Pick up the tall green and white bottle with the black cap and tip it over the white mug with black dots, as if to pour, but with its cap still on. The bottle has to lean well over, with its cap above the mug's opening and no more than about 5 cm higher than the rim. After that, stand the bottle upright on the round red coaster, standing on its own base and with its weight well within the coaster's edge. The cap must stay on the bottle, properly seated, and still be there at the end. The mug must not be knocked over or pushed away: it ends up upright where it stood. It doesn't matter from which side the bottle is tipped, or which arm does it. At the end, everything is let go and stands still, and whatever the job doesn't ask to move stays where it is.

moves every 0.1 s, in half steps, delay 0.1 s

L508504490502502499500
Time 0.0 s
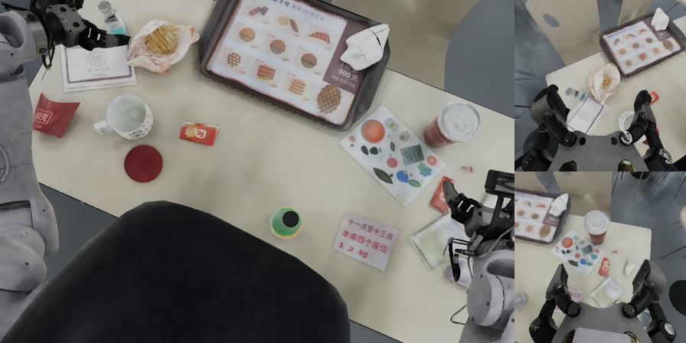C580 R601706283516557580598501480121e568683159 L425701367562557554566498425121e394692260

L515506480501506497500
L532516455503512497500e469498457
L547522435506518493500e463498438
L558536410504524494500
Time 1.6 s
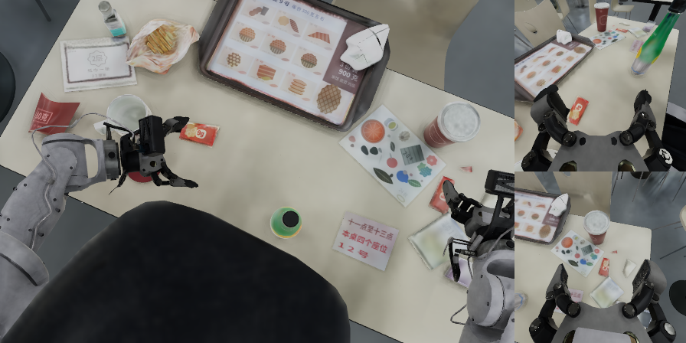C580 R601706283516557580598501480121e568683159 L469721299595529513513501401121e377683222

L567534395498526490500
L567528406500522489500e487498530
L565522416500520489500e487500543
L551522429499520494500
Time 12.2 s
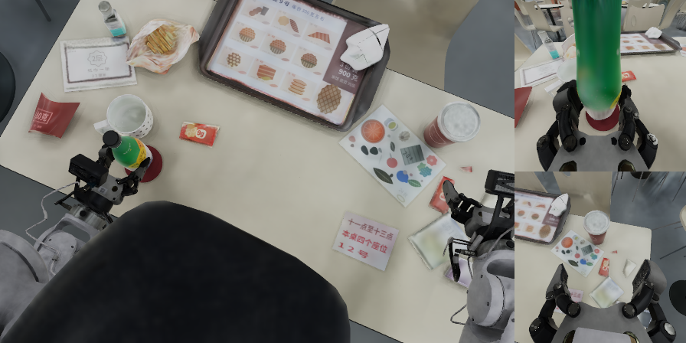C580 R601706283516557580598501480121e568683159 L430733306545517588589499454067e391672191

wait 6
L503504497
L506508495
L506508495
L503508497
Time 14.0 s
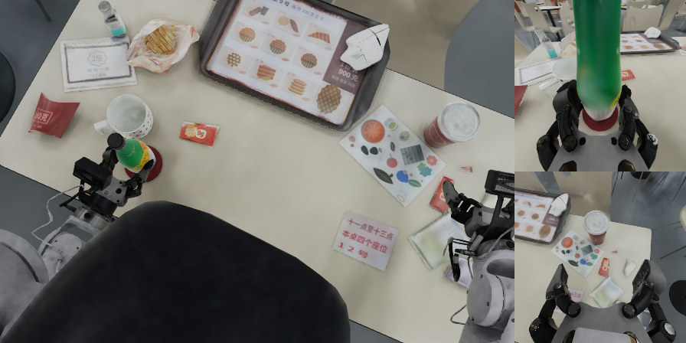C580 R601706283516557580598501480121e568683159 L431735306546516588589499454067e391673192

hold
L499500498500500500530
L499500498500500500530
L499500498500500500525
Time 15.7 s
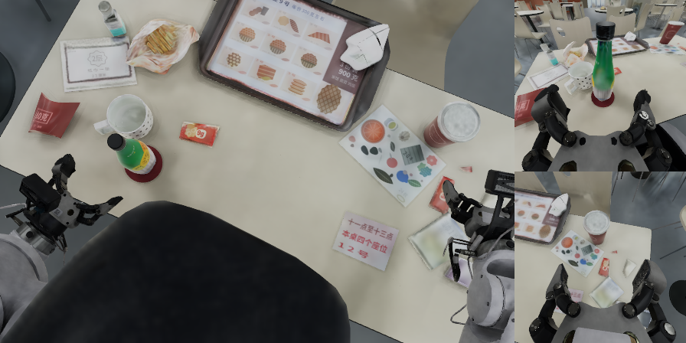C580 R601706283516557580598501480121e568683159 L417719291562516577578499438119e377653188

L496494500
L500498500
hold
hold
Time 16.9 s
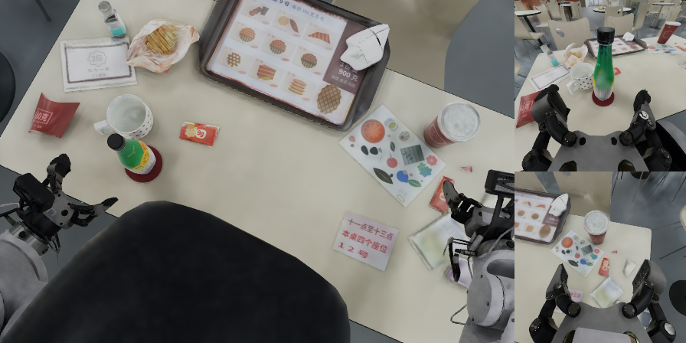C580 R601706283516557580598501480121e568683159 L416718291563516576577499437119e375651188

hold
hold
hold
hold
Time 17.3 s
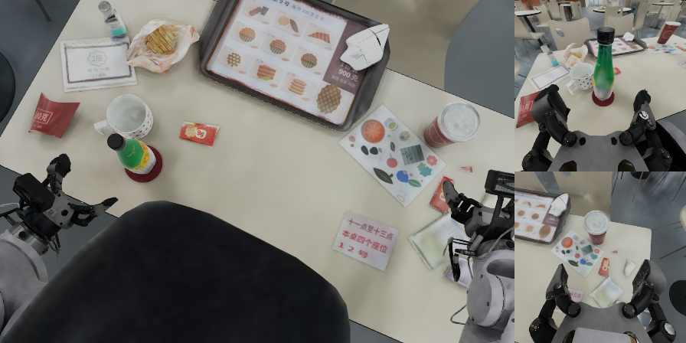C580 R601706283516557580598501480121e568683159 L416718291563516576577499437119e375651188

done
